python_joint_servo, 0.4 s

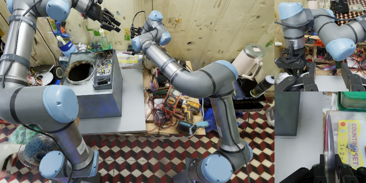R joints -59 -133 -52 -70 114 -61, 734 31 219, -1 47 -88, 100 7 2, 19. L joints -85 -105 -60 -105 40 89, 611 93 507, 6 -77 -64, -100 -8 0, 45. Camera -108 -33 999, 55 3 -84, 3 -100 -1
right.servo_j([-1.028, -2.328, -0.916, -1.214, 1.995, -1.068])
right.gripper.move(0.019)
left.servo_j([-1.484, -1.831, -1.045, -1.836, 0.696, 1.556])
left.gripper.move(0.045)

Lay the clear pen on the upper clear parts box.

right.servo_j([-0.994, -2.453, -0.885, -1.165, 1.857, -1.066])
right.gripper.move(0.000)
